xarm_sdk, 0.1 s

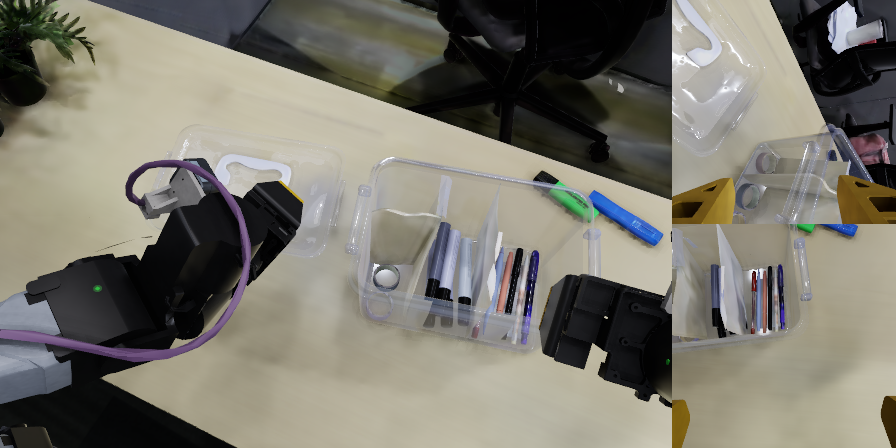R 279 -274 320, 51 1 -86, 2 -100 0, 93. L 340 70 204, 85 -5 -53, 44 -47 76, 47. Camera 86 -93 727, 45 15 -88, 33 -95 0
right.set_servo_cartesian([279.5, -273.8, 319.8, -179.8, -30.4, 0.9])
right.set_gripper_position(850)
left.set_servo_cartesian([339.9, 70.2, 204.3, 124.6, -22.2, 72.1])
left.set_gripper_position(428)

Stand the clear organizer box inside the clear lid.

right.set_servo_cartesian([306.8, -282.8, 293.3, -178.7, -30.9, 1.8])
right.set_gripper_position(771)
left.set_servo_cartesian([323.2, 54.5, 199.1, 140.2, -30.7, 56.8])
left.set_gripper_position(441)
